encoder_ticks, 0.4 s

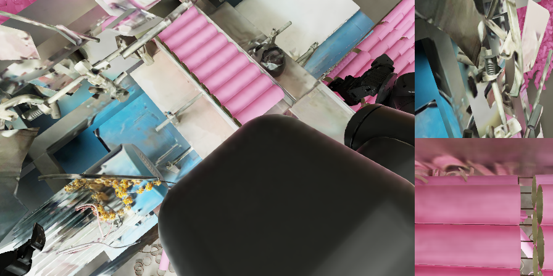R joints 45 -26 -42 -86 -117 44 -52, 90 -556 184, 14 2 -99, -99 -8 -14, 63. L joints 16 11 42 -132 -21 52 -80, 359 428 454, 75 -33 -57, -38 -92 2, 107. Camera 143 14 1094, 14 -12 -98, -64 -77 0
2559,1757,1566,1074,718,2552,1455,63,2226,2172,2522,551,1806,2643,1136,107

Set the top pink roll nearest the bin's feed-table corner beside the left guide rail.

2516,1733,1601,1141,754,2545,1492,57,2226,2172,2522,551,1806,2643,1136,107
